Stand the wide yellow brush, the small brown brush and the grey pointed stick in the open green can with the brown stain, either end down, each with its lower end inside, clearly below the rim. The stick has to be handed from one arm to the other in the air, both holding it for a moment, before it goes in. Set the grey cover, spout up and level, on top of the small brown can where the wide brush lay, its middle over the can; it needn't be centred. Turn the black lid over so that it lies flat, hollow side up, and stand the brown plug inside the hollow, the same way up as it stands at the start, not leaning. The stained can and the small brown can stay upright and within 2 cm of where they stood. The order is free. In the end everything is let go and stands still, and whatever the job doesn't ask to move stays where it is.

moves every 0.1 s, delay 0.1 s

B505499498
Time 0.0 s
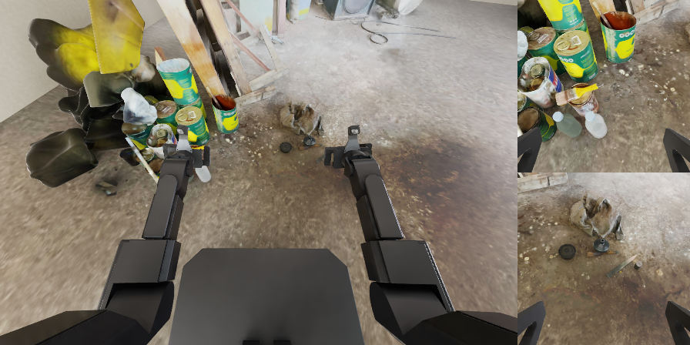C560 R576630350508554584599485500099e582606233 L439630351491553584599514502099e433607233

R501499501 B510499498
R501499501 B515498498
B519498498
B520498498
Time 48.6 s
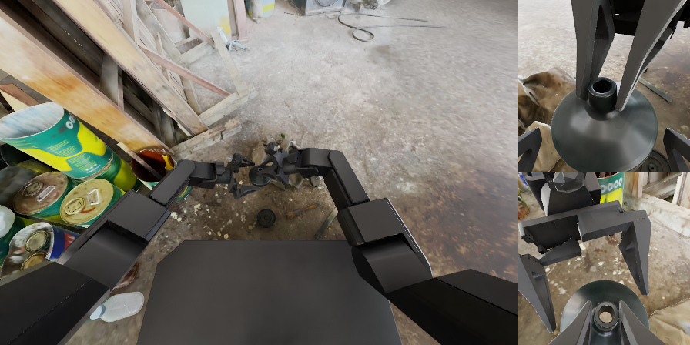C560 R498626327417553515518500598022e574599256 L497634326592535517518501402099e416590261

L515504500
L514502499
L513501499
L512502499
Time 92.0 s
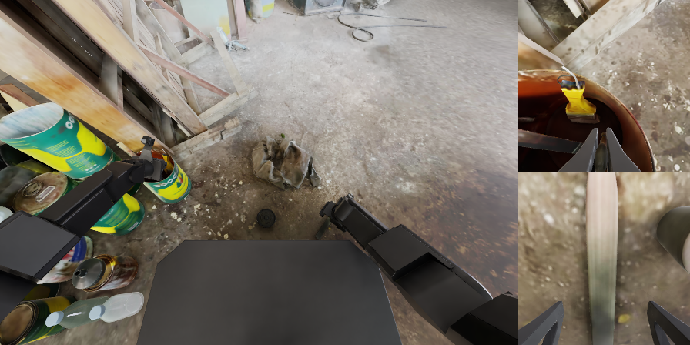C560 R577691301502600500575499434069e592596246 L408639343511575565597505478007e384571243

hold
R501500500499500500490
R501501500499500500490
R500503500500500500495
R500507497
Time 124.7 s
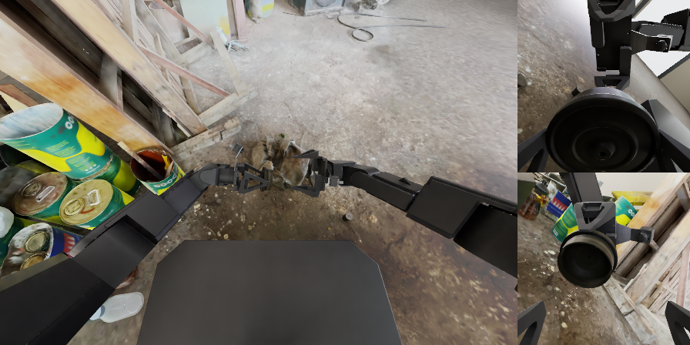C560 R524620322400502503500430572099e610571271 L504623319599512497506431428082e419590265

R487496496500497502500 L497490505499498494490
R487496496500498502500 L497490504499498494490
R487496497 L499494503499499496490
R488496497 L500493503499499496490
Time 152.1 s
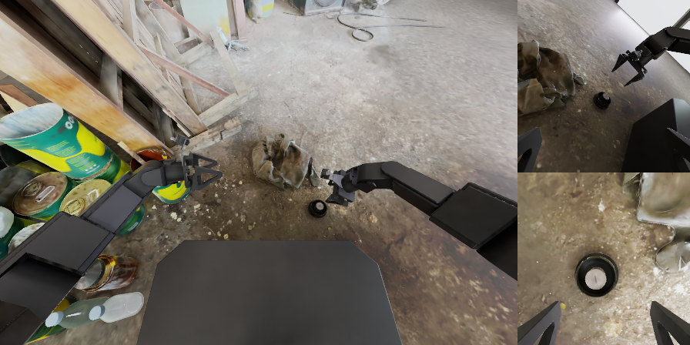C560 R566655319468594511531500595074e618570261 L468613322593526525535445425099e394581245

hold
hold
hold
hold
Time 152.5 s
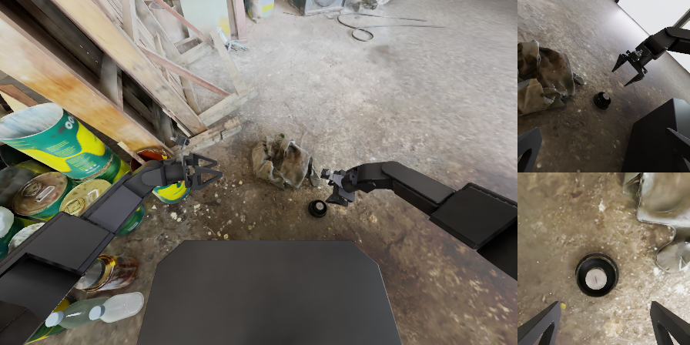C560 R566655319468594511531500595074e618570261 L468613322593526525535445425099e394581245

hold
hold
hold
hold
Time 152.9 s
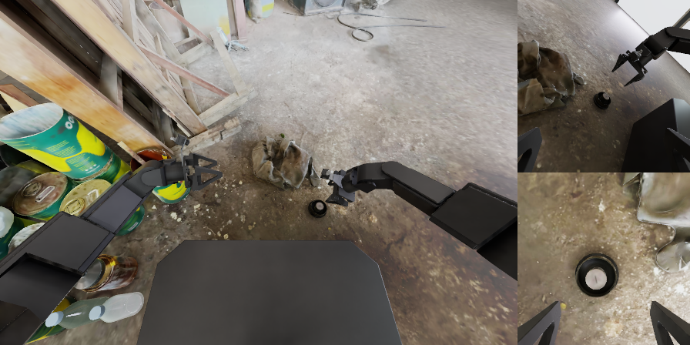C560 R566655319468594511532500595074e618570261 L468613322593526525535445425099e394581245

done
